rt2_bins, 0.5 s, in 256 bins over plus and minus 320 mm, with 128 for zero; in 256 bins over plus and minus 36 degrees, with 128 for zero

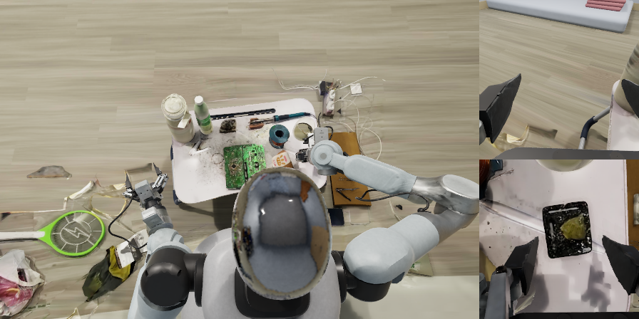R 431 -208 274, 34 0 -94, 1 -100 1, 62. L 339 394 438, 88 40 -26, 42 -91 0, 92. Camera -11 53 1513, 33 0 -94, -2 -100 -1

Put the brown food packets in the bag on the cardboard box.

0 114 144 155 129 109 154 1 128 128 128 128 128 128 0
